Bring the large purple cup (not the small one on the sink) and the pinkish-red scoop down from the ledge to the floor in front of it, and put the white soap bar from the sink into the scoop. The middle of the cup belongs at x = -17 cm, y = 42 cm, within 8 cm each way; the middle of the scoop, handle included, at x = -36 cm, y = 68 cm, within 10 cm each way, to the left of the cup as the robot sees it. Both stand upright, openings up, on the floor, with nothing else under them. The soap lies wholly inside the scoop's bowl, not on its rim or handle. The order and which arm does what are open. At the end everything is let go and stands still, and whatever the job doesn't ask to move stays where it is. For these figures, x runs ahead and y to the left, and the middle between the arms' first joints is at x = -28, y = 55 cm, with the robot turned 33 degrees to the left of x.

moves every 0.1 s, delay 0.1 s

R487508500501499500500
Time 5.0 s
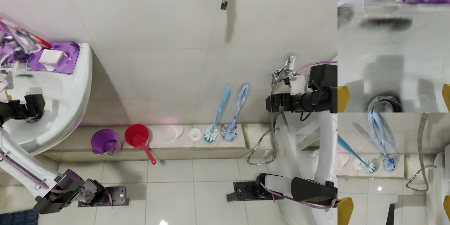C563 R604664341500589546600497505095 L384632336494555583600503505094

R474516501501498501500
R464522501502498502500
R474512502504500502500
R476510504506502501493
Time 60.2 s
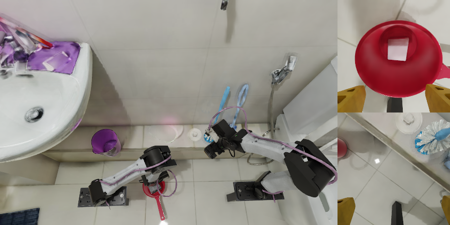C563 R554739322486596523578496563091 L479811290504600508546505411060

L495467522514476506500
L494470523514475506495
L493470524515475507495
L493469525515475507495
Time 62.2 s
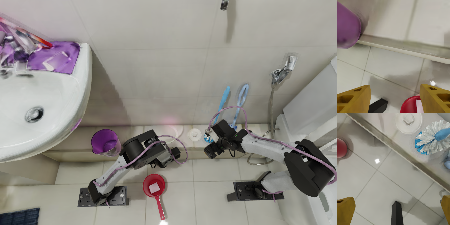C563 R554739322486596523578496563091 L468770327446573541584545530049

L465459530516476510500
L463460530515477510500
L461461530515478510500
L468469520510485509500
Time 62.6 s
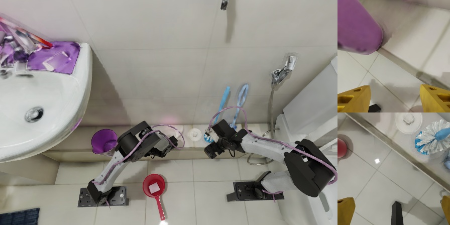C563 R554739322486596523578496563091 L459763337433566535571541557049

L467470519509485510500
L467469521509484510500
L473472519508487509500
L469474518507487509500
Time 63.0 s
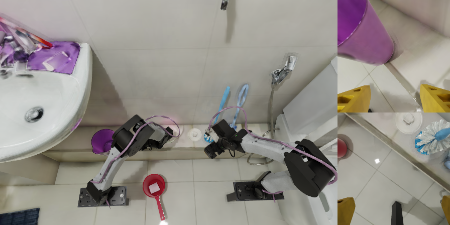C563 R554739322486596523578496563091 L452757343426561530559537572049

L469478512505489510500
L472479512504489510500
L475480511504491509500
L478481508502492509500
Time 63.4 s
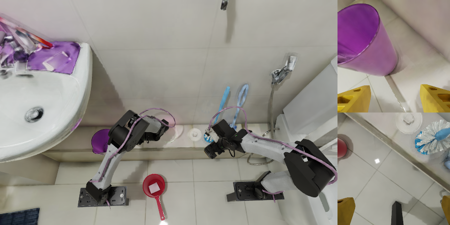C563 R554739322486596523578496563091 L445752350421557523546530584049

L480482505501494509500
L482484505500495508500
L483485504500496508500
L483485503500496507500
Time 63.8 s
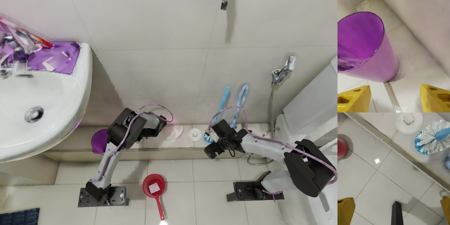C563 R554739322486596523578496563091 L442750352418554519539527588049

L484486504500497507500
L484486504499497507500
L487487503499498507500
L489488501498499507500
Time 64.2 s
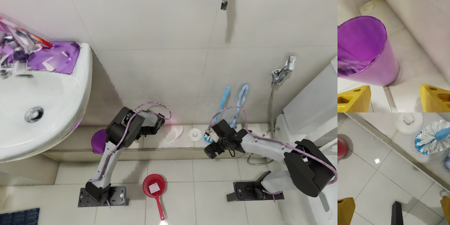C563 R554739322486596523578496563091 L439749353417553517535525590049

L490489499497500507500
L491490499496500506500
L491490500497500506500
L491490500497501506500
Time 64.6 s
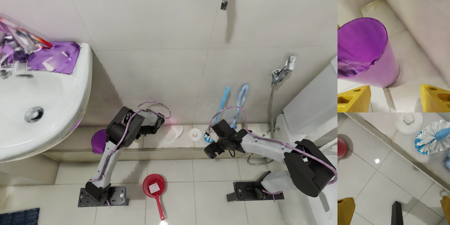C563 R554739322486596523578496563091 L439748354416552516533525591049

L492491499497501505500
L495494498497501504500
L497496499498500502500
L499498500
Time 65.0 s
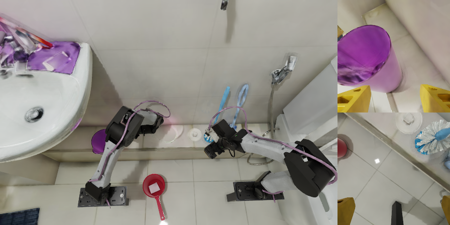C563 R554739322486596523578496563091 L437746354414549515532528590049

hold
hold
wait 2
L488505502501499500500
L476508504501498501500
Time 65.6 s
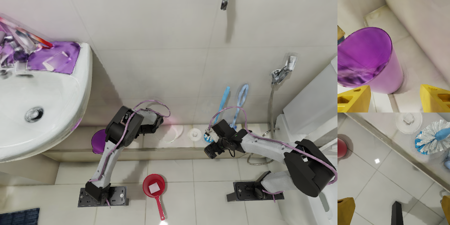C563 R554739322486596523578496563091 L436745354414548515532529590049

L465511506502497502500
L462512508502498502500
L464512511504499502500
L466512512504500502500
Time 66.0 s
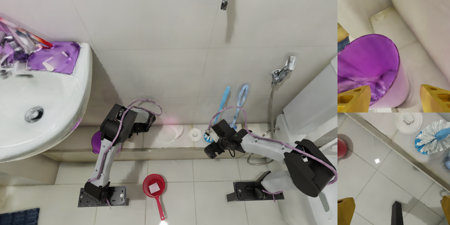C563 R554739322486596523578496563091 L425748355412546510526530592049

L469512513505500501500
L473512512504501500500
L483510510504502500500
L489510509504502498500
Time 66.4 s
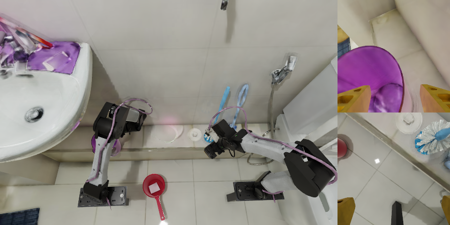C563 R554739322486596523578496563091 L414752357411545508523529593049

L493511509504502497500
L495509507503502497500
L494509505503501497500
L495509504503501497500
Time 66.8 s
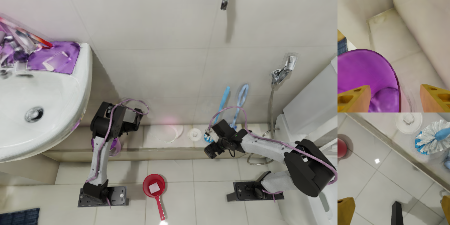C563 R554739322486596523578496563091 L411754358412546509524527593049

L495510504502500496500
L495510504502500496500
L496511504502500495500
L497512502502500495500
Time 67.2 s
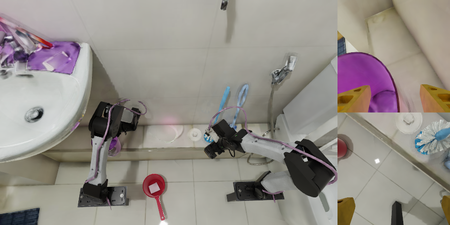C563 R554739322486596523578496563091 L408755359412547509524526593049

L498512501501500495500
L500511501501501495500
L502509501501501496500
L503507500502501496500
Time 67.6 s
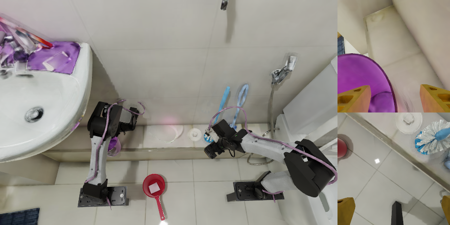C563 R554739322486596523578496563091 L407757359413548509524526594049

L503506501502500496500
L503506500502500496500
L503505501502500496500
L502504500501500497500
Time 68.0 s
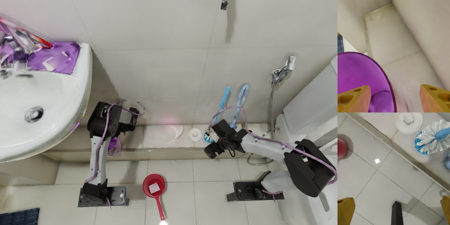C563 R554739322486596523578496563091 L407758359414550509525525594049

L502502501
L501500502
L501499501
hold
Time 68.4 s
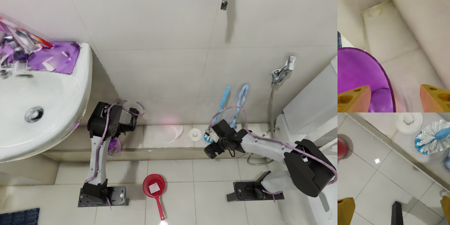C563 R554739322486596523578496563091 L407759359415551510525524594049

hold
L500499501501500500460
L500499501501500500460
L500499501501500500470
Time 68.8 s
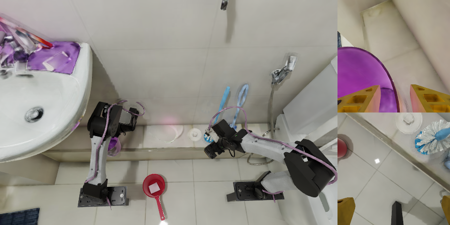C563 R554739322486596523578496563091 L407759359415552510525524594021

L500498500500500501487
L499498500500500501488
L499497500500500501488
L503494500500502501490
L507490501500503501490
L515486502500505501490
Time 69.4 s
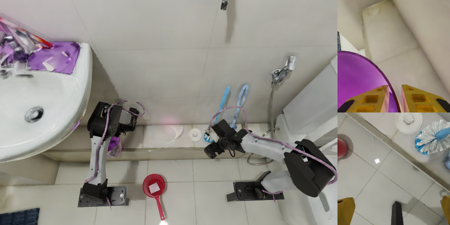C563 R554739322486596523578496563091 L408759359415552510525524594012

L523482504500507501490
L528481506501509501490
L527481505501508501490
L521484503501507501490
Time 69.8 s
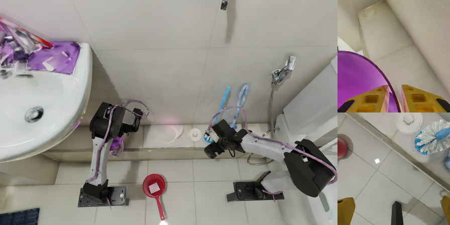C563 R554739322486596523578496563091 L414757360416552516532524592012

L514487501500505501490
L511488501500504501490
L510488502500503501490
L511488503501504501490
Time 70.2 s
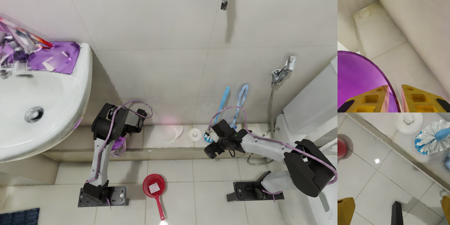C563 R554739322486596523578496563091 L418756360417552519536524590012

L512487503501504501490
L513487504501504501490
L512487504501504501490
L509488503501503501490
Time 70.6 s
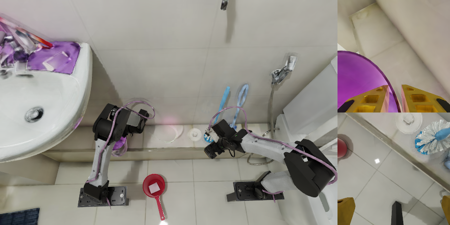C563 R554739322486596523578496563091 L421755360417552521538524589012

L506488504
L504488504
L504489504
L503490504
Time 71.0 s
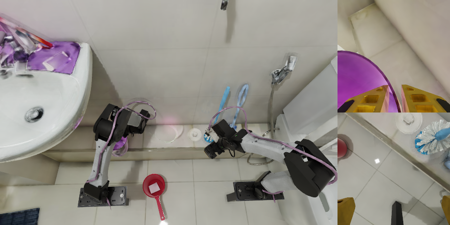C563 R554739322486596523578496563091 L422754360418552523540525588012

L504490504
L503491504
L502493503
L501496502
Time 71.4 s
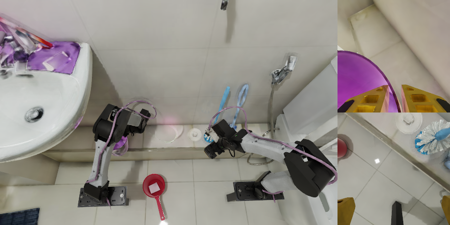C563 R554739322486596523578496563091 L423753360418552523540524588012

L500498502
L500498502
L500499502
hold
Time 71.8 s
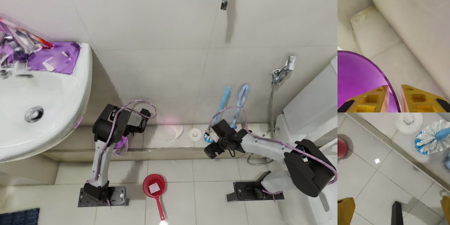C563 R554739322486596523578496563091 L423752361418552524541524588012

hold
hold
hold
L514501495500505499490
L529501491500510499490
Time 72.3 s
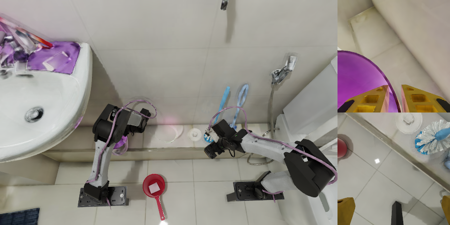C563 R554739322486596523578496563091 L423752361418551524540524588012

L533501489500512499490
L536501487501513498490
L535501488501512498490
L537501486501513498490
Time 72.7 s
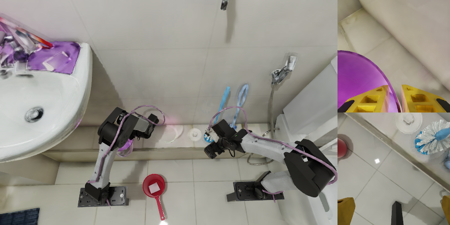C563 R554739322486596523578496563091 L434752358421551534551524582012

L528502490501510498490
L528502489501510497490
L530502489500511497490
L536502486500513497490
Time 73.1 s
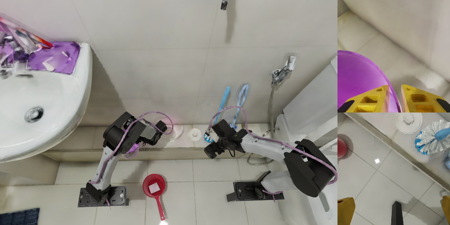C563 R554739322486596523578496563091 L446751354428551546563523574012

L529502489500511498490
L529503488500511497490
L530504487499511497490
L535504484499513497490
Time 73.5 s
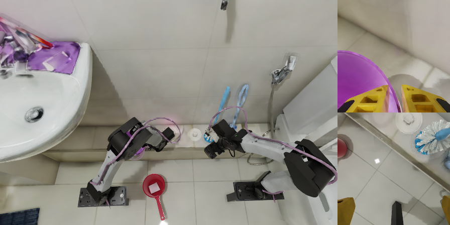C563 R554739322486596523578496563091 L458751350435551556573522564012

L528504488499510497490
L527505486499511497490
L528506483499512497490
L531507481498514498490
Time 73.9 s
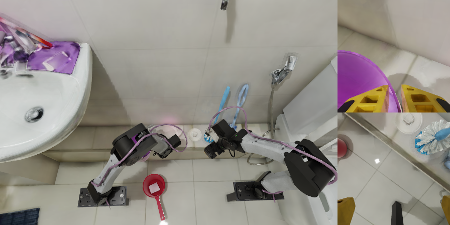C563 R554739322486596523578496563091 L468752346444552565582521554012

L537508477498517497490
L537509476498517497490
L531509477498515497490
L531510476498516496490
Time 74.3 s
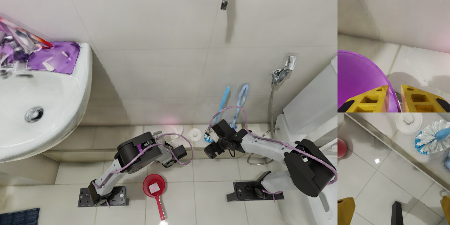C563 R554739322486596523578496563091 L480753339457552574590522538012

L531512474498517496490
L528513475497516497490
L531513474497516496490
L531514473497517496490
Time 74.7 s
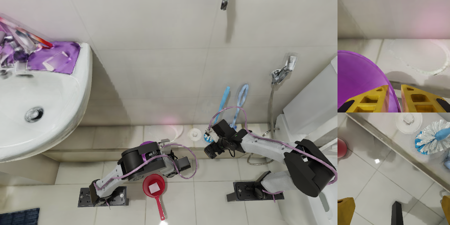C563 R554739322486596523578496563091 L490754330471552581596521521012

L526516473496516497490
L526518471496517498490
L528520470496518498490
L526520472496516498490
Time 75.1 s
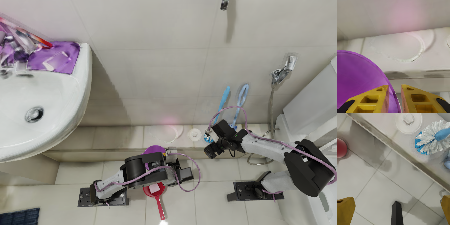C563 R554739322486596523578496563091 L500755321487552585598519504012

L525524471495517499490
L525526470495518500490
L522525472495517500490
L524527471495518500490
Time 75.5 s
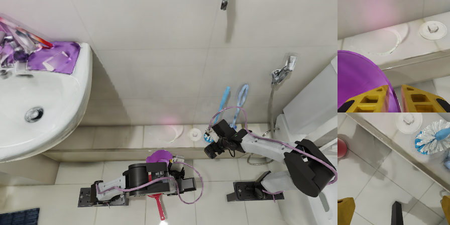C563 R554739322486596523578496563091 L509757313501552585598517488012

L526527471496519500490
L524527473496518500490
L527528472496519500490
L531528471496520499490
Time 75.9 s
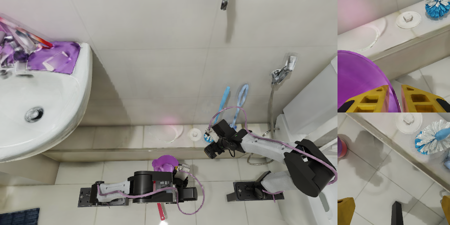C563 R554739322486596523578496563091 L517763303517553583593519469012

L530526474496518498490
L532528473495520498490
L534528472495521497490
L532527474496519497490
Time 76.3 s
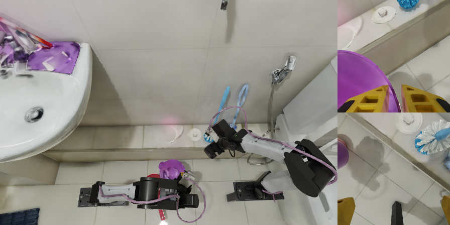C563 R554739322486596523578496563091 L524768296528554579587520455012

L533529472496520497490
L534530471496521497490
L531529474496520497490
L531531473496521497490
